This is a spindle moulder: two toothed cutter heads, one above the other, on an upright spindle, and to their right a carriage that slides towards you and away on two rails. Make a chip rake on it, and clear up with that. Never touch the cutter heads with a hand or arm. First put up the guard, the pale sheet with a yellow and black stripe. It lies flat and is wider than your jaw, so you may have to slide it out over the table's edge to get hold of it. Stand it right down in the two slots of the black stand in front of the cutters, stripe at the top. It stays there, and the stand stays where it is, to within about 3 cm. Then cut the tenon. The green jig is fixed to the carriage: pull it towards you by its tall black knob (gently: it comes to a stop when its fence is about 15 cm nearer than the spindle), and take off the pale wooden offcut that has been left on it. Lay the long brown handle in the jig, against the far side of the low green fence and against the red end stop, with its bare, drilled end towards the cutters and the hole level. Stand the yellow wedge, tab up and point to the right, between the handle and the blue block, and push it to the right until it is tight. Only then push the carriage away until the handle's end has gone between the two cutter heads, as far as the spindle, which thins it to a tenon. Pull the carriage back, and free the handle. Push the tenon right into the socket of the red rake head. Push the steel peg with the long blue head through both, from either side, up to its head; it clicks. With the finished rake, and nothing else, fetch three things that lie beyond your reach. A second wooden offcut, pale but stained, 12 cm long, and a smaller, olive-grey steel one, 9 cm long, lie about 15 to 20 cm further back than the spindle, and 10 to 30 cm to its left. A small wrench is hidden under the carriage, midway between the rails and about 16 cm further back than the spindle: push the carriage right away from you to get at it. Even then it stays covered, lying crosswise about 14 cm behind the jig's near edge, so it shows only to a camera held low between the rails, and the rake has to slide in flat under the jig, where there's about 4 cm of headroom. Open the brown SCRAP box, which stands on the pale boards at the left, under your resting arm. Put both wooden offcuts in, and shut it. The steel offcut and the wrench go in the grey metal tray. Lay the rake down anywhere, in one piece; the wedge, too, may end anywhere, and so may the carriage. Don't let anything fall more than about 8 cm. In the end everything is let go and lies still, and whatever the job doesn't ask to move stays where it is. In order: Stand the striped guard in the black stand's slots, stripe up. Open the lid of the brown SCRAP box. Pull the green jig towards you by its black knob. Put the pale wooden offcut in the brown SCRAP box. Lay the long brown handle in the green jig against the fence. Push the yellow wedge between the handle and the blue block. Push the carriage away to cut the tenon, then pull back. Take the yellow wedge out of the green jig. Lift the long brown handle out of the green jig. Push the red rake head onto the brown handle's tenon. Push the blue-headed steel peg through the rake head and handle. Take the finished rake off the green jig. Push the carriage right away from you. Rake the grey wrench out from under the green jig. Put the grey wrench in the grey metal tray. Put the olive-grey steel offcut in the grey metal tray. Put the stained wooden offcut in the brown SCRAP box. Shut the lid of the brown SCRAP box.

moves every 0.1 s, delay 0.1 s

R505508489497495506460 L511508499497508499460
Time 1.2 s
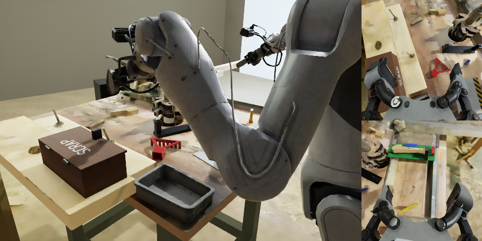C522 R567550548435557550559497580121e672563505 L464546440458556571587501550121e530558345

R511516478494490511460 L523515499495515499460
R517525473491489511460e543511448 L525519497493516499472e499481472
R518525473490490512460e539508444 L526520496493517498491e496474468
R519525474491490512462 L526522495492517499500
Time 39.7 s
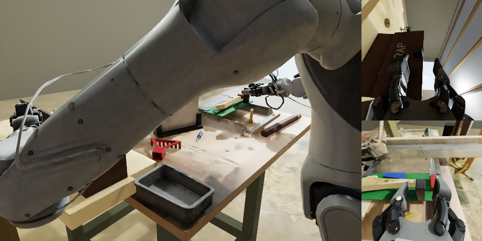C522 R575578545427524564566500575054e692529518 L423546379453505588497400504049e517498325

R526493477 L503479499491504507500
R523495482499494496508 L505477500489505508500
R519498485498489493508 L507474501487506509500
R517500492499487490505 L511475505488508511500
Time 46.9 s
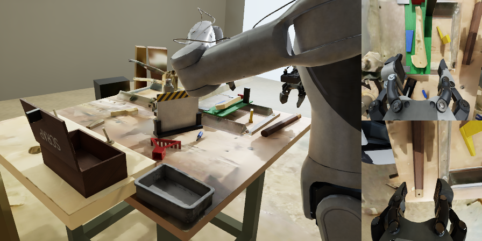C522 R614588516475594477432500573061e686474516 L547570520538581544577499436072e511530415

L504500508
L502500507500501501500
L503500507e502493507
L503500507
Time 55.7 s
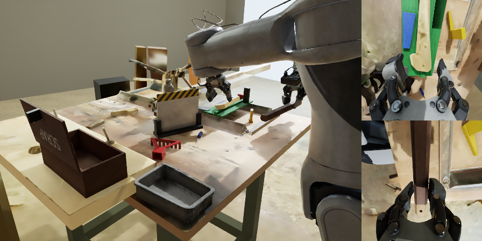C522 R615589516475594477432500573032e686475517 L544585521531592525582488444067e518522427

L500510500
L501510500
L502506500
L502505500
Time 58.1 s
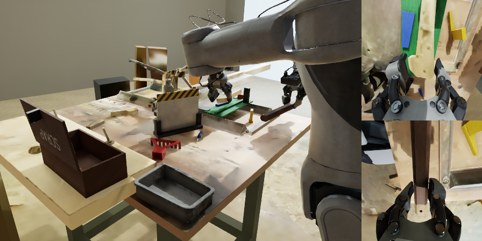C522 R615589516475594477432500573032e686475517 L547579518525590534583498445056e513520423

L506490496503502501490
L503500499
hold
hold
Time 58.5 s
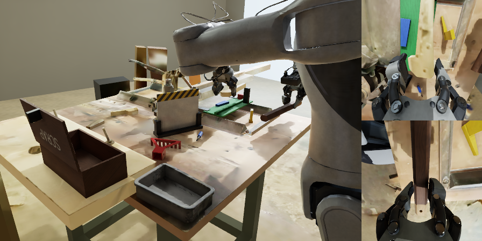C522 R615589516475594477432500573032e686475517 L549576517525590536582500443056e508519417

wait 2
L498495486500499500490
L496491472501498500490
L494489466
L497493477
L496492478501499499490
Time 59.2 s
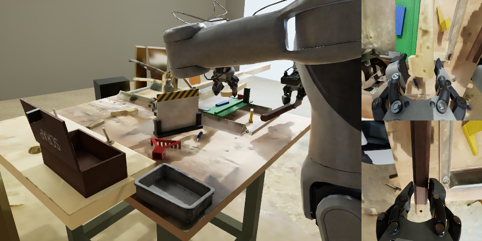C522 R615589516475594477432500573032e686475517 L547573506524590538584501445056e503518408

L496490470501498499490
L493489465501497499490
L497493478
R495497500497505498490 L493494479500498500490
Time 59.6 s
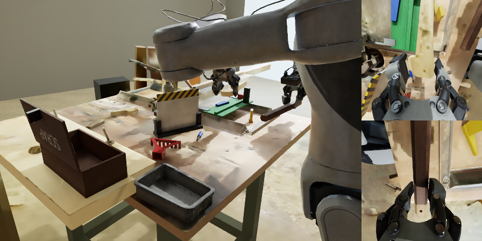C522 R615589516475594477432500573032e685475517 L545569495524589539585500448056e499518397

R491495500494509497490 L490492472500496500490
R490495502495509497490 L486491467501495500490
R495498502497505498490 L492495480
R495498502497506498490 L489497481500496500490
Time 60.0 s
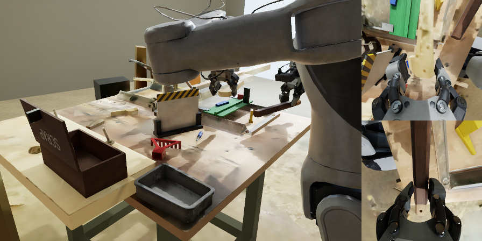C522 R611587515475593472441508580032e683475518 L541567485522589541588501452056e496516386

R493496502495509497490 L484495475500493499490e496491469
R491495503495509497490 L479495470500492500490e497490462
R495498503497505498490 L486496482500495501490
R495498502497506497490 L486497483500494500490
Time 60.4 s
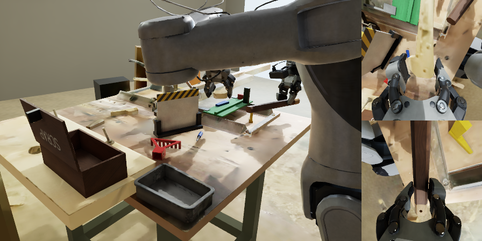C522 R608586515475592469450516585032e680474519 L534565475518589542592500460056e495514374

R493496501495509497490 L480497477500492500490
R491496503495509497490 L475497473499490500490
R495498503497506497490 L484498482499494500490
R495498503497506498490 L484498482500494500490
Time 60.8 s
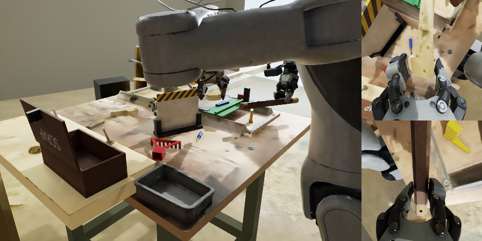C522 R605584515475590465461524589032e676472520 L527564467513589543596500471055e496512363

R492497501495508498490 L480498477500491500490
R491496502495509497490 L474497473499489500490
R495498502497506498490 L484498482500494500490
R495498503497506498490 L483498482500494500490
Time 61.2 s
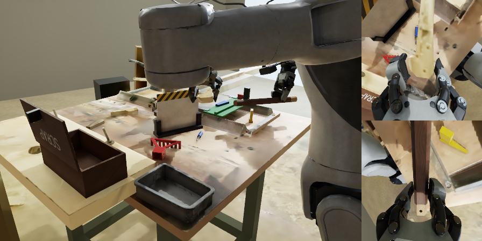C522 R602582515473588461472531591032e672471521 L519563458508589544598500482055e499509352

R492497501494509498490 L480498477499492500490
R491496502494509498490 L474497473499490501490
R495498502497506499490 L484498482500493500490
R494498502497506499490 L483498482500493500490
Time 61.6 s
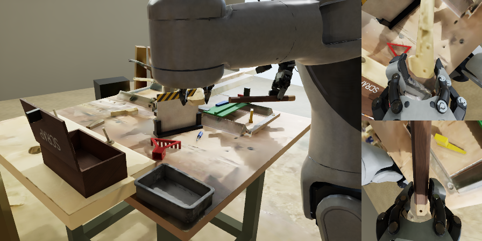C522 R599581515470586458483538591032e670470522 L511563449503590544600500493055e503507342

R492497501494508499490 L479498477500492500490
R491497502494509499490e498504503 L475497473499490500490
R495499501496506499490 L484498482499493500490
R494498500496506500490 L483499482500493500490
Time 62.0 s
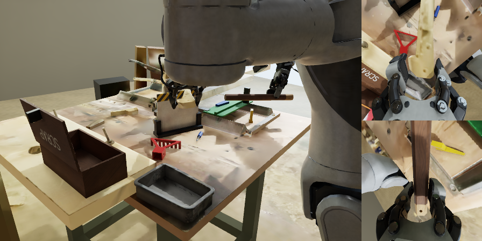C522 R596579515466583455493546589032e669471522 L503562440498590543600500504055e508504334

R491497500494509500490 L478499478500491500490
R490497501494510500490 L473499473499489500490
R495499501496506500490 L483499483499493500490
R495499501496506500490 L481500483499493500490
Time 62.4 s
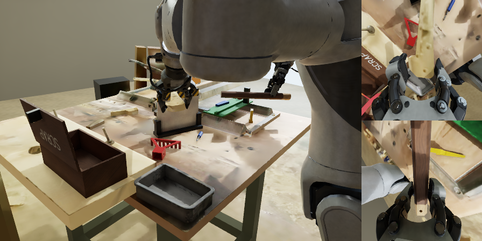C522 R592578515461579453503552585032e668471523 L494561432493590542599500516055e514502328

R492497500494509500490 L476501479499491500490
R491497500493510500490 L471501474499488500490
R495499501496506500490 L482501484499493499490
R495500501496506501490e507508503 L481502484499492499490
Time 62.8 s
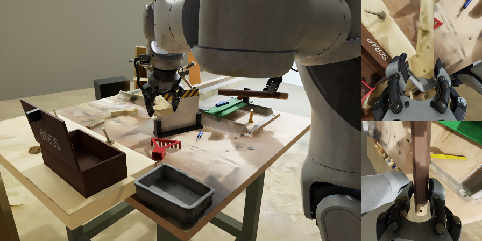C522 R589576514455575452512559580032e669472523 L485562424488591540596500528055e517500324

R492498500494509502490e508510503 L476502481498490499490
R490497499493510502490 L470502476498488499490
R494499500496506501490 L481502485499492499490
R494499499496506501490 L480503485499492499490
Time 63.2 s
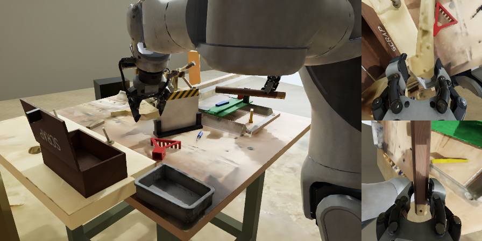C522 R586575514448571452519565574032e671475524 L476562417484592536591499541055e519499323

R491498498494509502490 L474503482498490499490
R491498497493510502490 L469504478498488499490
R495500498495506501490 L480503486499492499490
R495500498496506502490 L480503486499492499490
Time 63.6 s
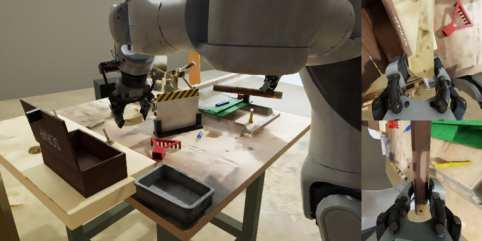C522 R583575514441566453526570566032e672476524 L466563410481593532585499553055e519499323

R492498498494509503490 L474504482498489499490
R491498497493510503490 L470504479498488499490
R494499499496506502490 L481503487499493499490
R495499498496506502490e510511501 L480503486499492499490
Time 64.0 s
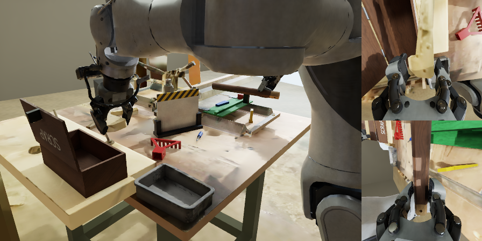C522 R580574514434560456530576558032e675479525 L456565403478593528577499564055e518500324

R492499498495509503490e512514501 L474504482498489499490
R490497497494510505490 L470504479498488499490
R494498497495506503490 L481503487499493499490
R492499497494508504490 L493502495499497500490
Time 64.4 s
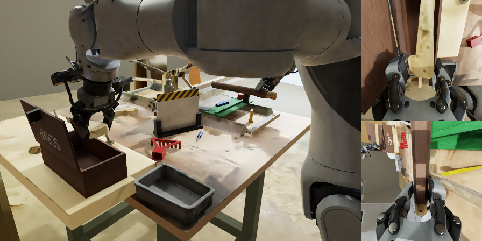C522 R577573513426554460533581549032e678484525 L446566396475594523567500574055e516501325

R487498497493513506490
R486499494491515507490
R486499493491515507490
R486500494492515508490
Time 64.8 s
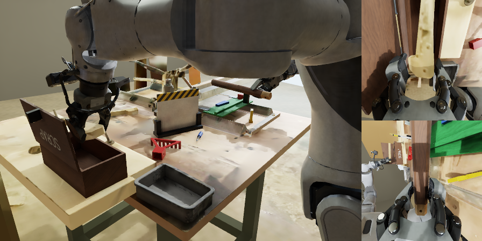C522 R571572513414543472533588534032e682490526 L446566396475594522567500574055e516501325

R487499493492515509490e513532501
R487500492492515509490e510533501
R487500493493515509490
R487502492494514509490
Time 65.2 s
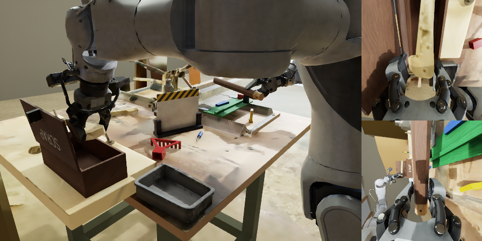C522 R564571512405529490526595519032e682500528 L446566396475594522567500574055e516501325

R488504490494514509490
R488506488494513508490
R488507486495512508490
R488506487496511508490
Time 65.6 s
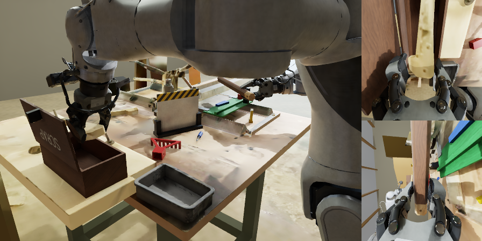C522 R559570511402514511515599509032e671507532 L446566396475594522567500574055e516501325

R490506487496509507490
R491505490497507505490e458514506
R495504493498504503490e466502504
R495503493500502502490
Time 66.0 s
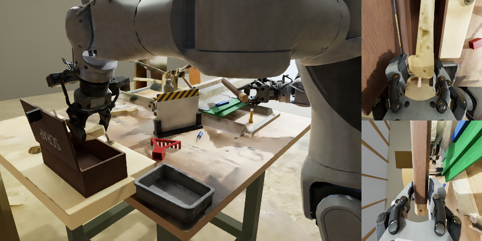C522 R556571508403506523507600503032e657513535 L446566396475594522567500574055e516501325

R495503496499504503490
R494502496499505504490e476511499
R494502496499505504490e475511499
R492501494499504504490
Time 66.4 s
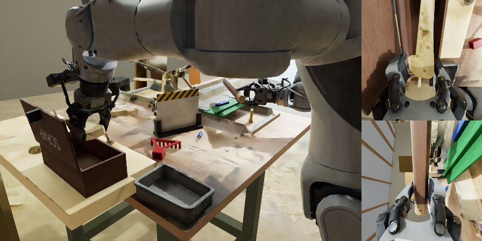C522 R554572508405502530502600502032e649516536 L446566396475594522567500574055e516501325

R495501496499503502490
R498501496
hold
hold
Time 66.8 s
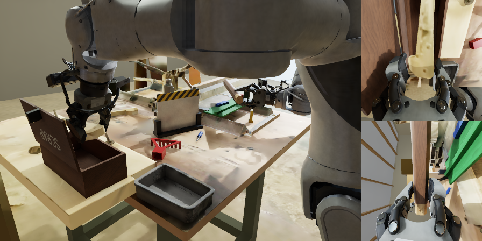C522 R553572507406500533500600500032e644518535 L446566396475594522567500574055e516501325

hold
L500509501
L500519502501500499490
L501523500
L500522499
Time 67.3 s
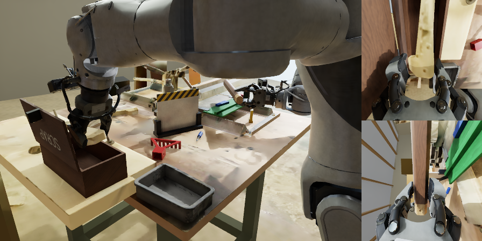C522 R553572507406500533500600501032e644519535 L446572397476594523567499574055e515501326

L500521499
L500521499
L500520499
L500517500
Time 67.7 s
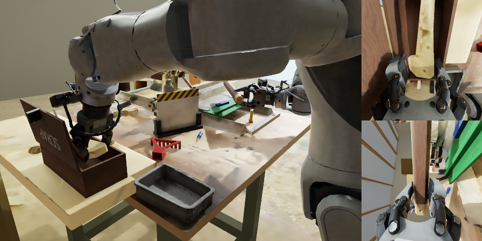C522 R553572507406500533500600501032e644519535 L446580397476594523567499574055e514502327

L500513499
L500507499
L500506499
L499506500
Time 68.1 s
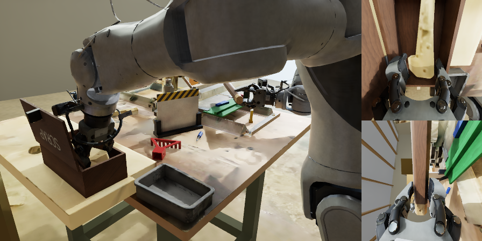C522 R553572507406500533500600501032e644519535 L446584397476594523567499574055e514503327

L499507500
L499506500
L500506500
L500506499
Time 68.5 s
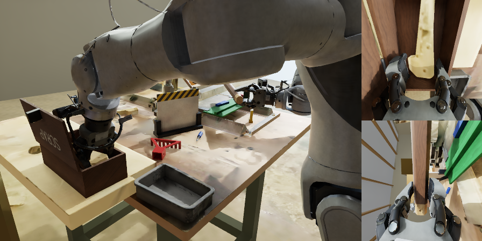C522 R553572507406500533500600501032e644519535 L446587397476594523567499574055e513503328

L499505499
L499503499500500500514
L499501500500500500508
L499500500500500500506
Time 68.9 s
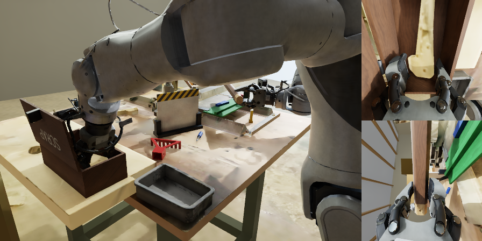C522 R553572507406500533500600501032e644519535 L446588397476594523567499574064e513503328

hold
hold
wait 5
L500477500
L500454500
